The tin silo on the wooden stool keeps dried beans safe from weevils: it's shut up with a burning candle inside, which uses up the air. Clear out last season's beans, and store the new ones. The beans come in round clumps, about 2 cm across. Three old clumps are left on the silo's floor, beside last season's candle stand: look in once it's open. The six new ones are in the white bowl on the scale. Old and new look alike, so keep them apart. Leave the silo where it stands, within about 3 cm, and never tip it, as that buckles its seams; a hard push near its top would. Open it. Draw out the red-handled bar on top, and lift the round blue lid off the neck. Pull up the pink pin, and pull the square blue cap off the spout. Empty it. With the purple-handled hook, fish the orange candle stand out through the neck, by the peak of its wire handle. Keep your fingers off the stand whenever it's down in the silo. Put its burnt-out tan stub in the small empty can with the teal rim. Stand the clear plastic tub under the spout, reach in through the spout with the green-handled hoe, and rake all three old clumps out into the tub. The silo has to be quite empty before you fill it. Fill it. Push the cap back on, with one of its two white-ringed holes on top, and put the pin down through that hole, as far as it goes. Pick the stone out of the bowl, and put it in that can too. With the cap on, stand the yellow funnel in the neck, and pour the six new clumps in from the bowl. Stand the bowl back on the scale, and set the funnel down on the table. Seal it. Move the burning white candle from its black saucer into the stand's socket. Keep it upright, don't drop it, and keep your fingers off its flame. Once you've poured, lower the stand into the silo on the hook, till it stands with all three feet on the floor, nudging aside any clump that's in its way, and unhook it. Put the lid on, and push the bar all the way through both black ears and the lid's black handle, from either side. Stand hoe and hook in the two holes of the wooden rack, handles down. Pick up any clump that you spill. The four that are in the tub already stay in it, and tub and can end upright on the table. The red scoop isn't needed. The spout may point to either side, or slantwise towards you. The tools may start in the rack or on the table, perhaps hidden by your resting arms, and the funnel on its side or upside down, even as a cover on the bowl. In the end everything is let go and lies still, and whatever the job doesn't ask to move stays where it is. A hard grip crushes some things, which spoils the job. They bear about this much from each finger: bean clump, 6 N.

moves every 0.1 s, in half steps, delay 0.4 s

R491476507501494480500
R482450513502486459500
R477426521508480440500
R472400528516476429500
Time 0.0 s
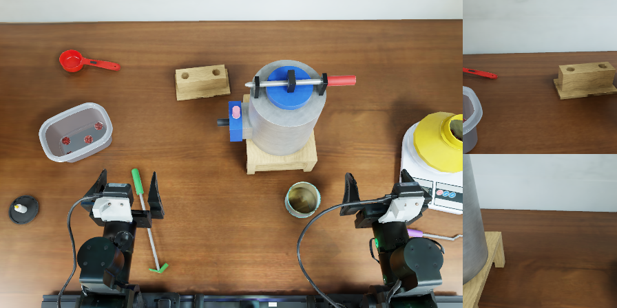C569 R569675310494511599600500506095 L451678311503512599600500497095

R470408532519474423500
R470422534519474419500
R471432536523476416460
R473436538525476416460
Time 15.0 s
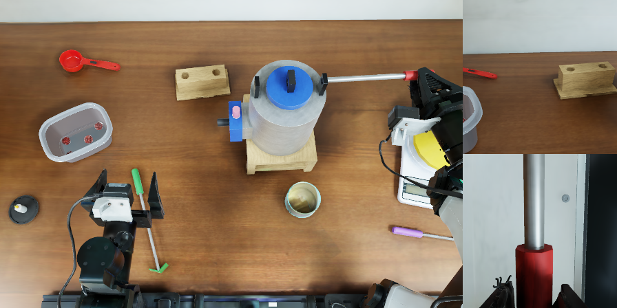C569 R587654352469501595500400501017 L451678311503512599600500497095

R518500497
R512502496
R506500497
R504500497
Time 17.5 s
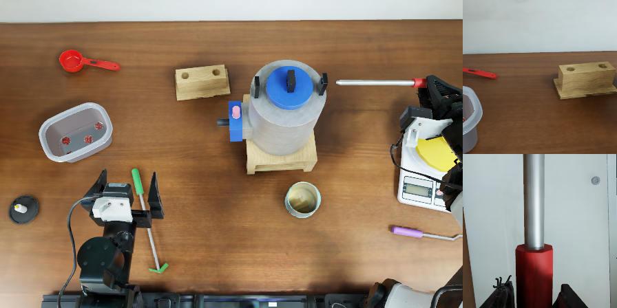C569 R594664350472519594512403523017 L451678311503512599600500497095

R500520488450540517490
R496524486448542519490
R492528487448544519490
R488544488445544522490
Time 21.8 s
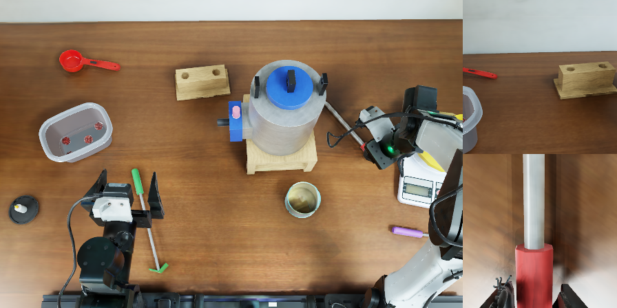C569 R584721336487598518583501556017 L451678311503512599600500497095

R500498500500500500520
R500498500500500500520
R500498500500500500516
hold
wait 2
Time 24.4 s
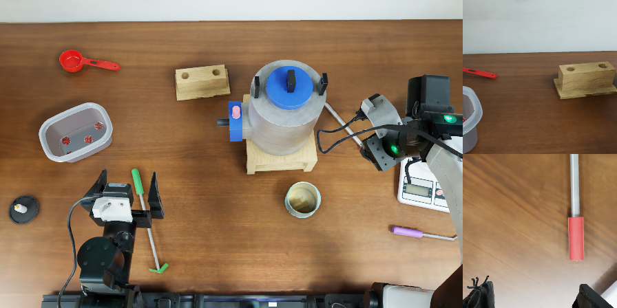C569 R572688327489595528586495551035 L451678311503512599600500497095

R426372508530532512500
R427374510530534514500
R424378519534538515500
R423380527537540517500
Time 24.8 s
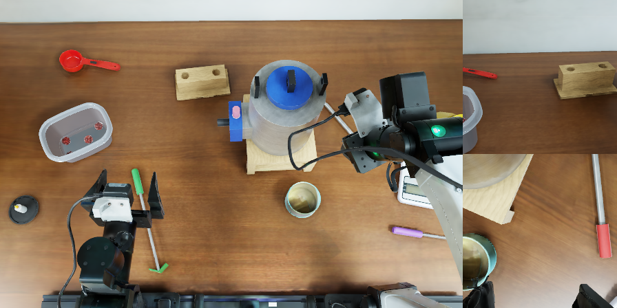C569 R556670323488593536590495543035 L451678311503512599600500497095

R424400551543546518500
R427422573547550520500
R451458584545548516500
R477478584542544512500
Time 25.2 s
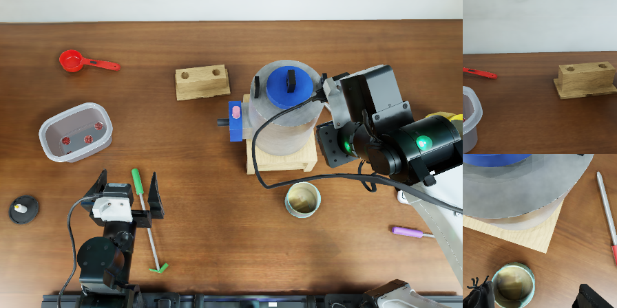C569 R540653323486585550594496533035 L451678311503512599600500497095

R504486558529534506500
R516502526512522498500
R514502512506514497500
R510496511506508497500
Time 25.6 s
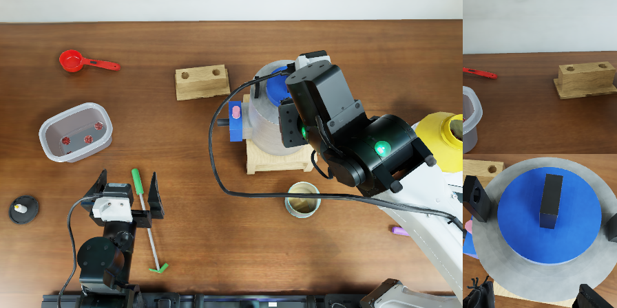C569 R527645335489569571599501515035 L451678311503512599600500497095

R507498509504506497500
R505498507504506497500
R503498508
R503498508
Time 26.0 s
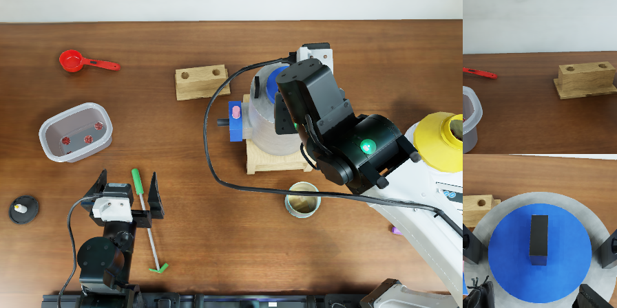C569 R528645337494567574600500507035 L451678311503512599600500497095

R505498507
R505496507
R505496507
R505496507
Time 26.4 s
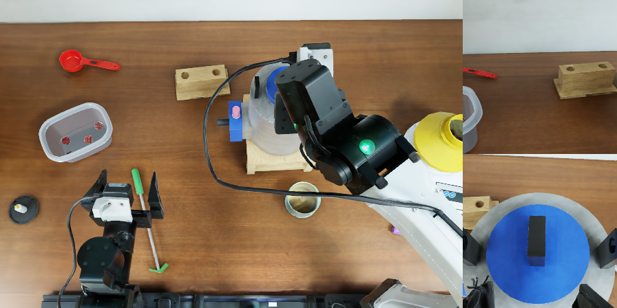C569 R528645337495567575600500506035 L451678311503512599600500497095

R505496507
R505496507
R503496508
R503496506
R501496504
R501494504
R501494504
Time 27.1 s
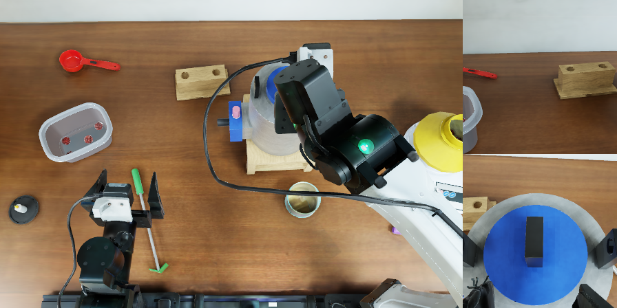C569 R529646338497566575600499505035 L451678311503512599600500497095

R501494504
R499494504
R499494504
R501496504
R501494504
R500494502
R499500506
R500504512
R500508514
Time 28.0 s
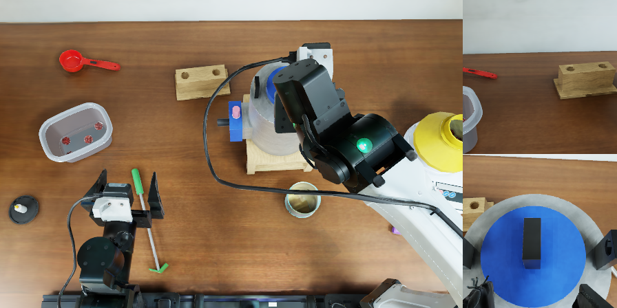C569 R529646338497566575600498505035 L451678311503512599600500497095

R500514514
R500518514
R502520514
R504520514
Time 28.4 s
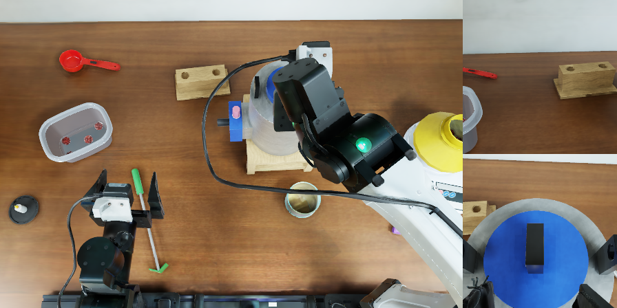C569 R528645339497565576600499505035 L451678311503512599600500497095

R506520513
R504520516
R504522516
R502522516
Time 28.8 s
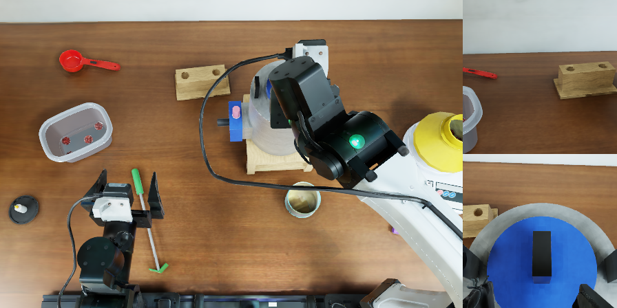C569 R527647341497565576600500504035 L451678311503512599600500497095

R502522514
R502522512
R502522514
R502524514
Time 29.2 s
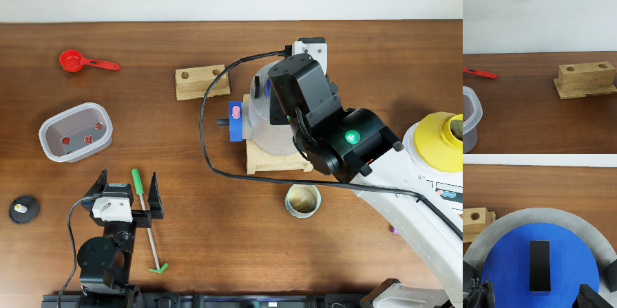C569 R527649343497564577600500504035 L451678311503512599600500497095

R502524514
R502524514
R502522514
R501518510
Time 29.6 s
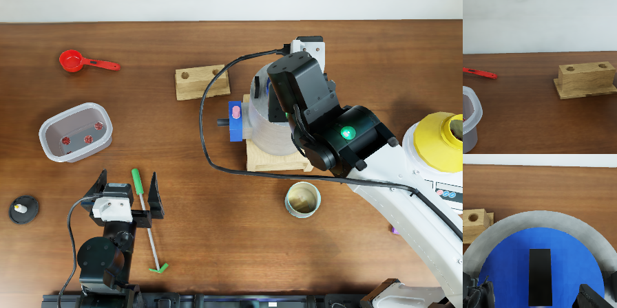C569 R527650345498564577600500503035 L451678311503512599600500497095

R503514504
R502512502
R502510502
R502510502
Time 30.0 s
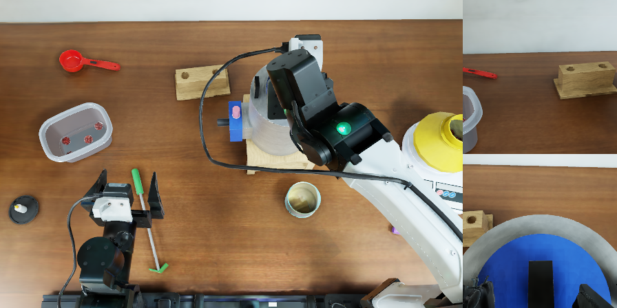C569 R527652347498564576600500503035 L451678311503512599600500497095

R502510502
R502510502
R502510502
R502510502
R502510502
R502508502
R500504502
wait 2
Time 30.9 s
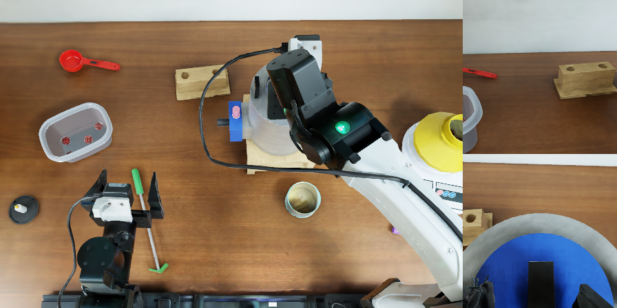C569 R527653347497565576600499504035 L451678311503512599600500497095

hold
R502500500500502500464
R502500500500502502464
R500500500500502502488
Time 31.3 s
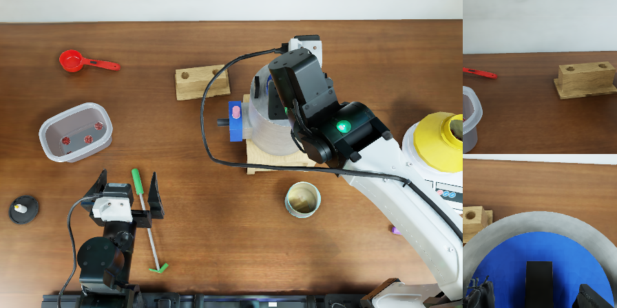C569 R527654347496566575600499505035 L451678311503512599600500497095

R498500498500500502488
R498500498500500502488
hold
hold
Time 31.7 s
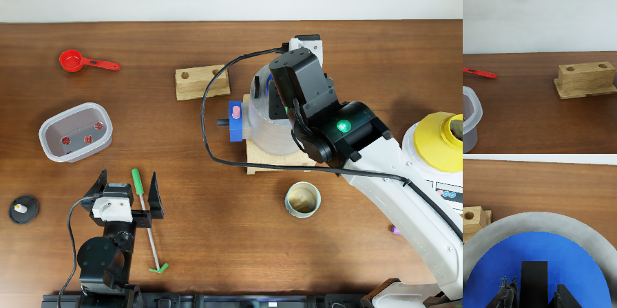C569 R527654348497566575600499505013 L451678311503512599600500497095

R499484496
R501468494503500504490
R501452492505500503490
R503436490507500505490
R503420490511500507490
R504410487513500506490
R504404485513502506490
R504398485515502508490
R505408489518502510490
R505428491515502508490
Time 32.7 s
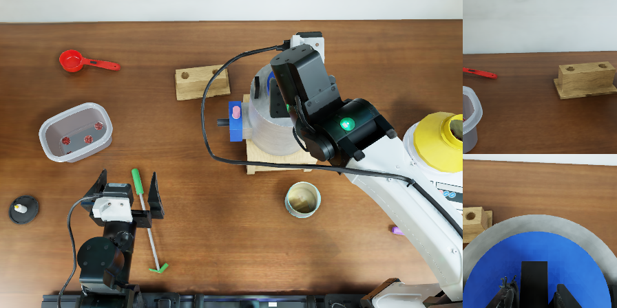C569 R528650347497566575600499505013 L451678311503512599600500497095

R505442491513502506490
R505444491513502506490
R526420513518504510490
R547398536522508515490
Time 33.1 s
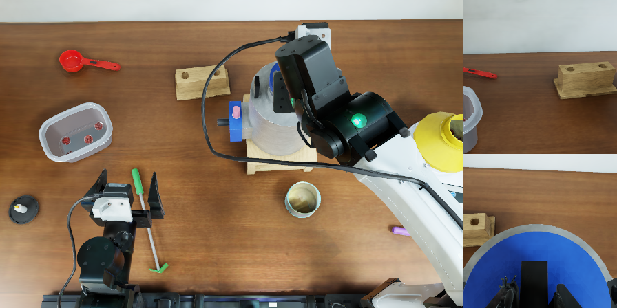C569 R528645346496565576600500505013 L451678311503512599600500497095

R567402545524510513490
R575426546521510509490
R572454538515506504490
R548462524510502503490
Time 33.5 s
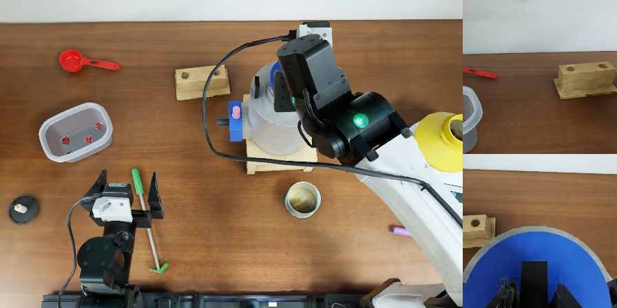C569 R531641348496563577600502503013 L451678311503512599600500497095

R543486518506502499490
R543504520504504497490
R560524526501508496490
R547524516497506496490
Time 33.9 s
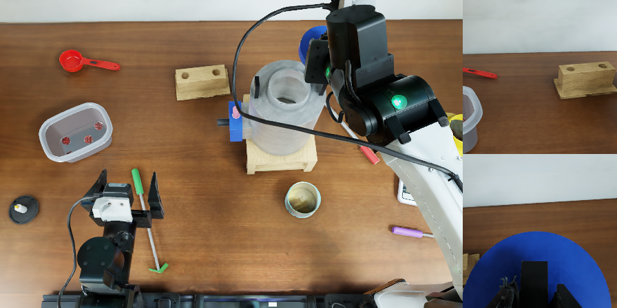C569 R544636356501558582600505496013 L451678311503512599600500497095

R541534517495504495490
R539542519497504494490
R550560523495508495490
R538550515493506495490
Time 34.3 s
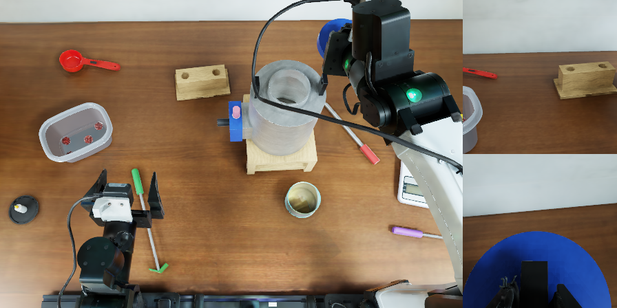C569 R552639360505557582600504491013 L451678311503512599600500497095

R534550513493506495490
R534550515495506497490
R543562518493508495490
R534552513493506495490
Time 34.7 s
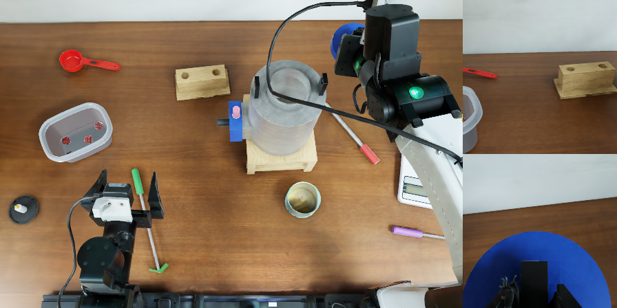C569 R559647364509559580599502487013 L451678311503512599600500497095

R530554512494506497490
R530554514496506499490
R537568517494508497490
R528558512494506497490
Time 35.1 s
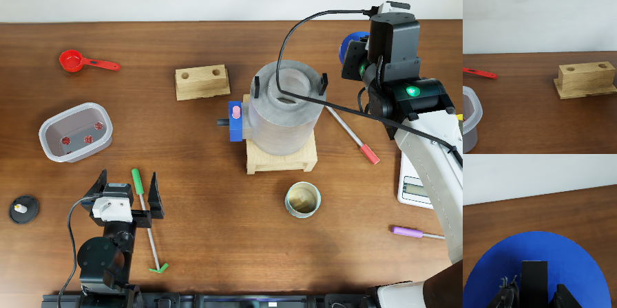C569 R565657367514561578599500483013 L451678311503512599600500497095

R526560511494506497490
R526558513496506499490
R532572516496508499490
R525560509494508499490
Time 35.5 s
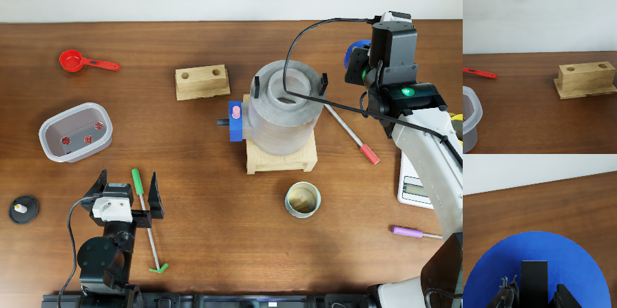C569 R570667369517563576598499479013 L451678311503512599600500497095

R521562507494508499490
R522560513498508500490
R527572516498510500490
R523564507494510499490
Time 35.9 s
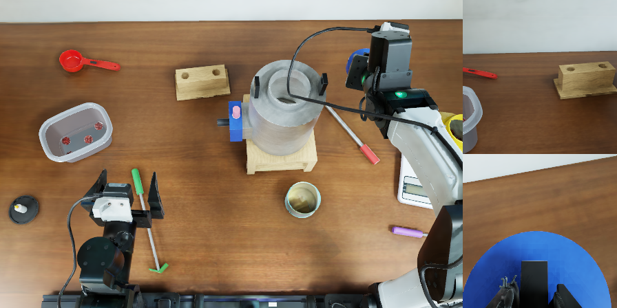C569 R574676371519564575597499476013 L451678311503512599600500497095

R519564505496510501490
R520562513500512502490
R524576515500514502490
R521564505496512501490
